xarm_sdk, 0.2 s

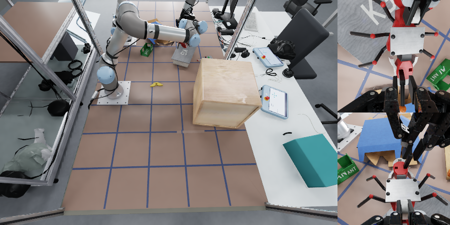R 585 70 202, -36 62 -70, 89 45 -6, 11. L 559 164 221, -33 -11 -94, -84 -43 34, 20. Camera 421 -1124 993, 3 49 -87, 100 -3 2
right.set_servo_cartesian([584.6, 70.0, 202.3, -175.1, -45.6, 113.5])
right.set_gripper_position(107)
left.set_servo_cartesian([559.5, 164.1, 221.3, 160.1, 2.7, -63.8])
left.set_gripper_position(191)

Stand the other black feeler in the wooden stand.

right.set_gripper_position(2)
left.set_servo_cartesian([557.0, 163.1, 217.2, 160.2, 2.8, -63.8])
left.set_gripper_position(183)
